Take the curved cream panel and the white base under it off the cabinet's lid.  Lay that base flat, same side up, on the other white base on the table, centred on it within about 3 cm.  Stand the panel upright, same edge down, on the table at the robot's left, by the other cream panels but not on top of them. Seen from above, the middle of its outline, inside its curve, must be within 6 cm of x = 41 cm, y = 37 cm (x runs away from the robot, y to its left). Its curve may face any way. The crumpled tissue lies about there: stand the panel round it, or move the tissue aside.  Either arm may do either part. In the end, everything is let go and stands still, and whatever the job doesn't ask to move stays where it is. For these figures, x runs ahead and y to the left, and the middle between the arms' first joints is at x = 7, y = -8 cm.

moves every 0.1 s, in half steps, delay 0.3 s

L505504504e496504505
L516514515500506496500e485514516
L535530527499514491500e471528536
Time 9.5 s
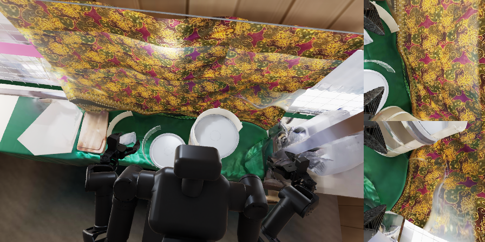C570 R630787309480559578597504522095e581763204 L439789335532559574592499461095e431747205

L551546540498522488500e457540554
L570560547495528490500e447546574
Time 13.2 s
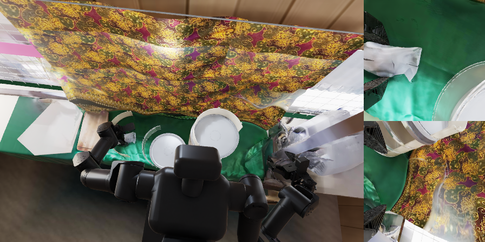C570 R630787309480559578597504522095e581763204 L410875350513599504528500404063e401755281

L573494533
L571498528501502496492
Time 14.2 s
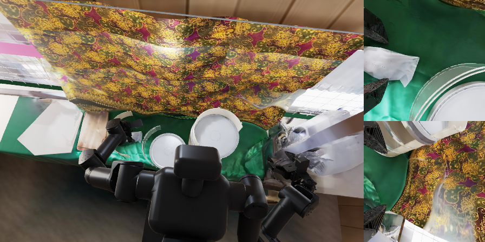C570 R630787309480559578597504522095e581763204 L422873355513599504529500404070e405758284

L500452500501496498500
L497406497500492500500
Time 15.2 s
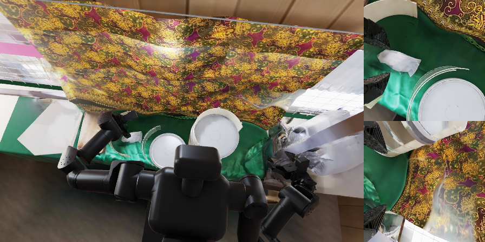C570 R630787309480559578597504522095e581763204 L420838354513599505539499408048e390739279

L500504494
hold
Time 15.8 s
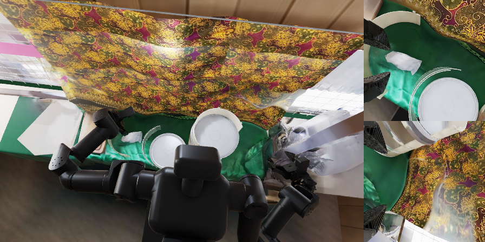C570 R630787309480559578597504522095e581763204 L419826353513599506542500409046e386732278

L518498509503500497500e502504505
L539494520507502492500e503504508
L562490529510502487500e505506510
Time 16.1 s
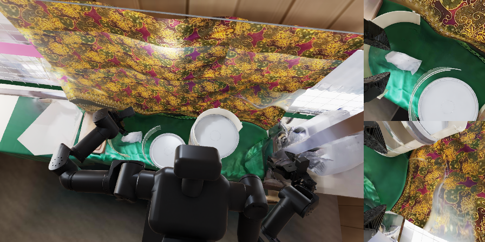C570 R630787309480559578597504522095e581763204 L419826353513599506542500409046e386732278

L582484537514502482500e507510514
L599474543517504479500e509510516
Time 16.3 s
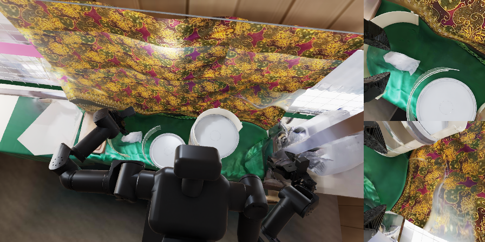C570 R630787309480559578597504522095e581763204 L422826355514599507542501409046e387732279

L615464546520504478500e510510519
L627454548521502474500e512510524
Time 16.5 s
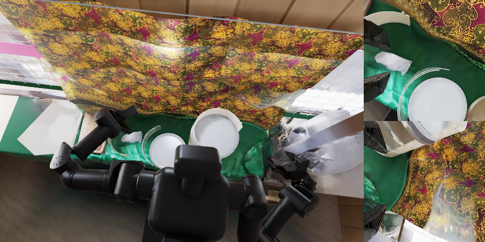C570 R630787309480559578597504522095e581763204 L428825358520597511542502409046e387733280

L638444548523502470500e513510527
L641432547523500470500e514510531
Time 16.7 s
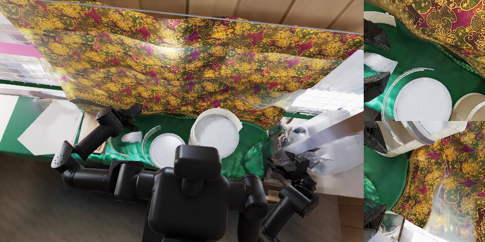C570 R630787309480559578597504522095e581763204 L439823362527595517541504409046e388734281

L648418539521500469500e516508536
L650406534519500469500e518504542
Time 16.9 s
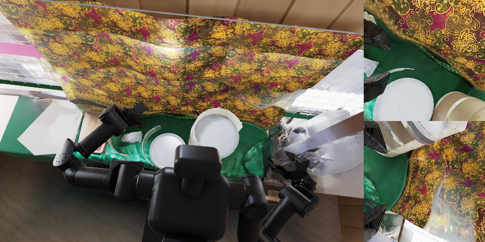C570 R630787309480559578597504522095e581763204 L452818367537590524542507409046e389735284

L647398526519498469500e518502542
L638394516516496470500e520498542
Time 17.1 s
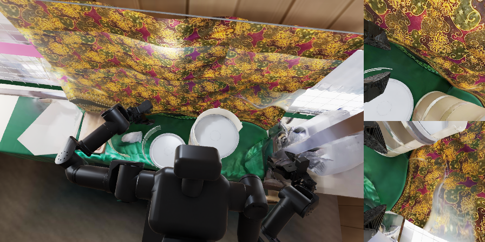C570 R630787309480559578597504522095e581763204 L467811371546584530543509410046e390736287

L632392503514498471500e519494544
L621392494510498474500e520490547
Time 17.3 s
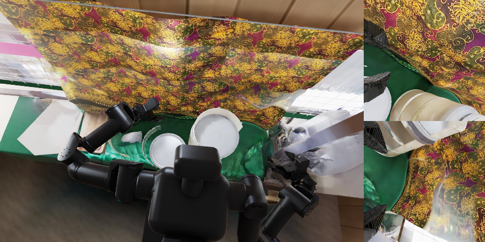C570 R630787309480559578597504522095e581763204 L482802374555576536546509412046e392736291

L607396484506496479500e522486547
L595402477505494483500e522482547
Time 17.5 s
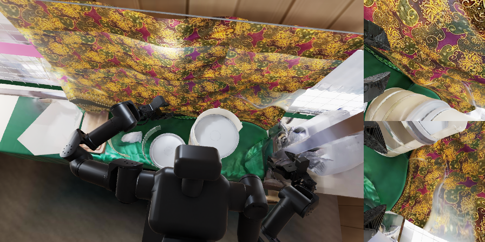C570 R630787309480559578597504522095e581763204 L495792375561567541549508413046e394736295

L583410470504496484500e519478544
L569424463500496489500e518476542
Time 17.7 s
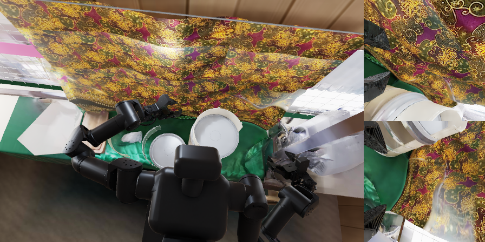C570 R630787309480559578597504522095e581763204 L507781374566561544551506414046e396735299

L553436459498496495500e519472540
L543444457499496497500e518470537
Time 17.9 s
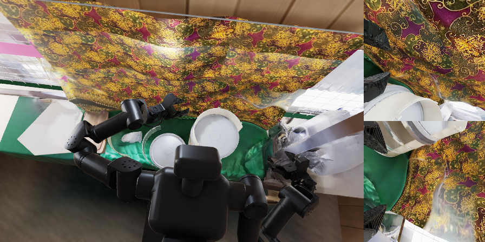C570 R630787309480559578597504522095e581763204 L516772371569556546554503416046e398733304

L531454459499496502500e517470533
L523468458499498504500e516470530
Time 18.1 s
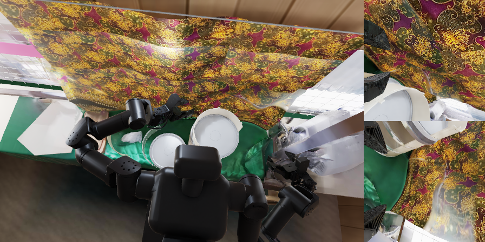C570 R630787309480559578597504522095e581763204 L522766367569555547556500417046e400731308

L515474463498498506500e514472525
L507482466497496507500e513472522
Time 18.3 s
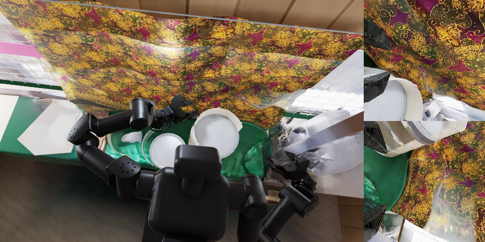C570 R630787309480559578597504522095e581763204 L525761363568555548558498419046e402728311

L505486472500498506500e510476519
L501490477500498506500e507480514
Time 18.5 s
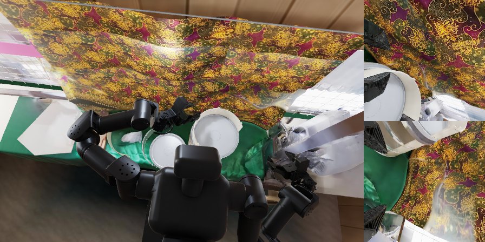C570 R630787309480559578597504522095e581763204 L527758359567557548560498420046e403725314

L498494482e506486511
L500494489499500502500e504490506
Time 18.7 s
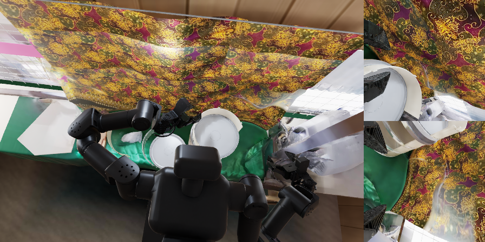C570 R630787309480559578597504522095e581763204 L527757356564559549561499421046e404723316

L500500494e503494503
hold
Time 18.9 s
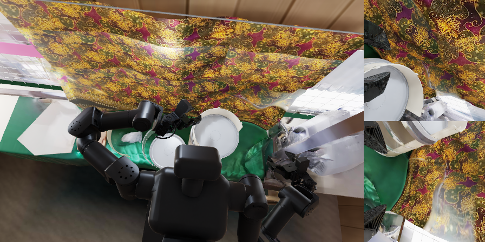C570 R630787309480559578597504522095e581763204 L527756354562561549562499422046e405721317

hold
hold
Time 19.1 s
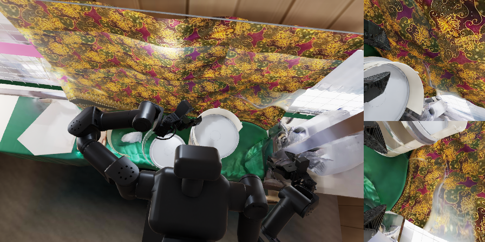C570 R630787309480559578597504522095e581763204 L527756353562561549562499422046e405721318

hold
L520520510502500501495
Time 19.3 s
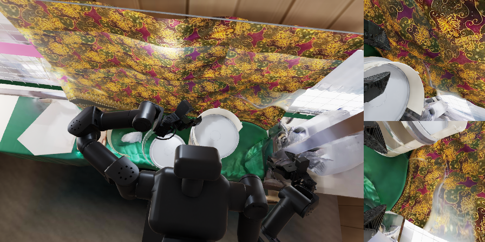C570 R630787309480559578597504522095e581763204 L527756353562562549562499422046e405720318

L538542519502500501495
L540554518
L535558520
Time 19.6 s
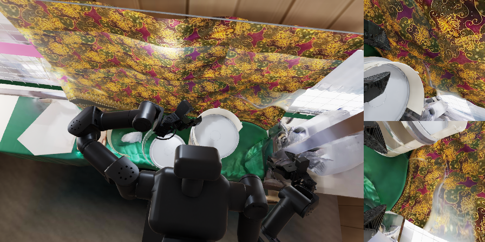C570 R630787309480559578597504522095e581763204 L528756353562561549562500422045e406721318

L534560524
L520544514
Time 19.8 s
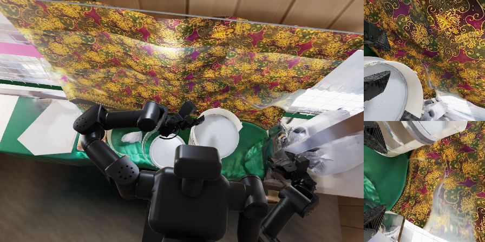C570 R630787309480559578597504522095e581763204 L532760355562560550562501421042e409724320

L515538512496500500489
L517534517497500501489
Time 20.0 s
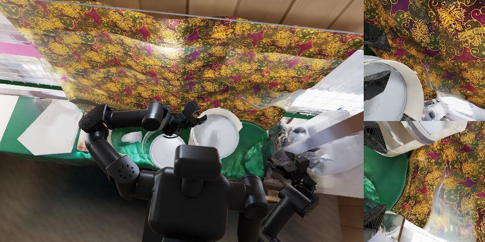C570 R630787309480559578597504522095e581763204 L536765358562560550562501421041e413727322

L513530511497500501492
L505514504498500499467
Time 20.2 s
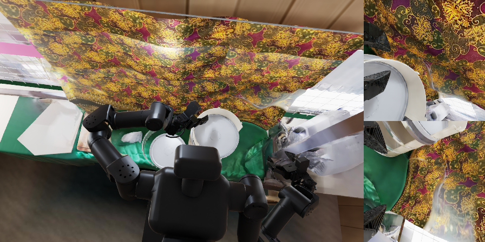C570 R630787309480559578597504522095e581763204 L538769359562561549562501421040e415729323

L499508502498498499469
L497506501499498502479
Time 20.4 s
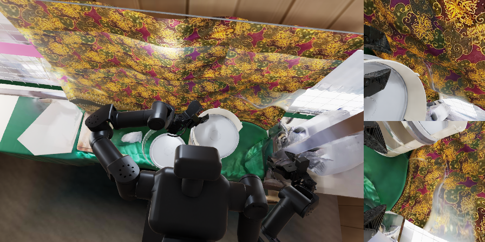C570 R630787309480559578597504522095e581763204 L539772361562561549562500421032e416730323

L497504501499500502495
L497504501499500502495
